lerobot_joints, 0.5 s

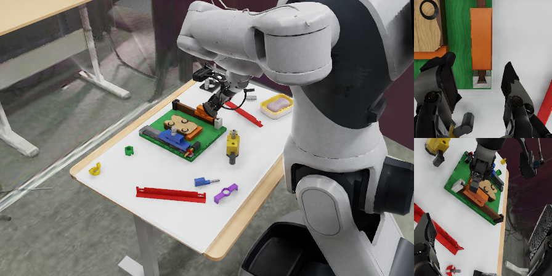R joints 6 -33 -61 -68 -72 14 -79, 343 -271 207, 2 97 -25, 67 17 72, 108. L joints 4 -106 40 -71 -88 51 31, 391 -96 90, 51 -1 -86, -3 -100 -1, 47. Camera -219 846 883, 43 -64 -64, -83 -56 0
{"right_j1.pos": 6.0, "right_j2.pos": -33.3, "right_j3.pos": -61.1, "right_j4.pos": -67.8, "right_j5.pos": -71.7, "right_j6.pos": 13.9, "right_j7.pos": -79.0, "right_grip.pos": 90, "left_j1.pos": 4.2, "left_j2.pos": -106.2, "left_j3.pos": 39.5, "left_j4.pos": -71.4, "left_j5.pos": -88.5, "left_j6.pos": 51.3, "left_j7.pos": 31.4, "left_grip.pos": 39}

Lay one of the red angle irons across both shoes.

{"right_j1.pos": 6.0, "right_j2.pos": -33.3, "right_j3.pos": -61.1, "right_j4.pos": -67.8, "right_j5.pos": -71.7, "right_j6.pos": 13.9, "right_j7.pos": -79.0, "right_grip.pos": 90, "left_j1.pos": 1.6, "left_j2.pos": -105.9, "left_j3.pos": 39.2, "left_j4.pos": -75.2, "left_j5.pos": -92.6, "left_j6.pos": 51.2, "left_j7.pos": 34.3, "left_grip.pos": 40}
